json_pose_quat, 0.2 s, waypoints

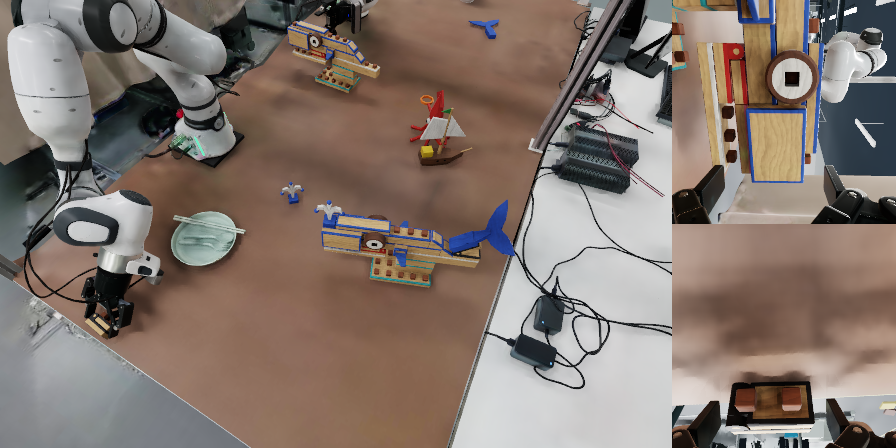R 173 -1171 17, -5 -70 -71, 100 -8 1, 88. L 49 105 145, -24 -97 -1, 1 -1 100, 84. Camera 838 -1160 901, -28 50 -82, 88 48 -1
{"right": {"position": [0.173, -1.171, 0.017], "rotation": [0.261, 0.679, 0.627, -0.278], "gripper": 0.088}, "left": {"position": [0.049, 0.105, 0.145], "rotation": [0.700, 0.704, -0.083, -0.088], "gripper": 0.084}}

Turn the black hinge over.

{"right": {"position": [0.171, -1.169, 0.018], "rotation": [0.259, 0.680, 0.626, -0.280]}, "left": {"position": [0.048, 0.105, 0.145], "rotation": [0.700, 0.704, -0.085, -0.084]}}
